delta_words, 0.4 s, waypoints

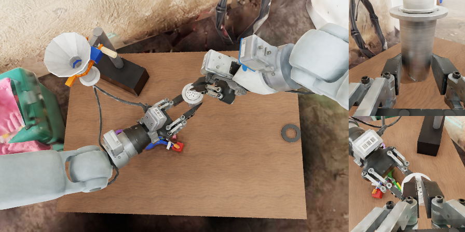R -32 683 248, -69 71 13, 19 0 98, 8. L -35 775 249, 79 17 58, 59 0 -80, 34. Camera 967, -11 96 26, 99 11 0

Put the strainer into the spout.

R down 2 tipaway 0 close 8 L right 0 tipaway 0 close 14
